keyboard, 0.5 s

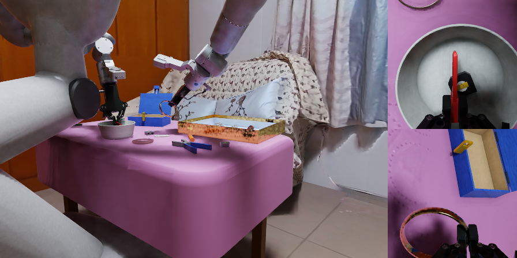R -81 74 970, -53 52 66, 37 -56 74, 3. L -260 131 882, 22 94 -25, -85 6 -52, 7. Camera 180, 0 17 98, 100 1 0

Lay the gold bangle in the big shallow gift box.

R> d43 f4 w13 k17 e5 l10 x3 L> d1 r14 z15
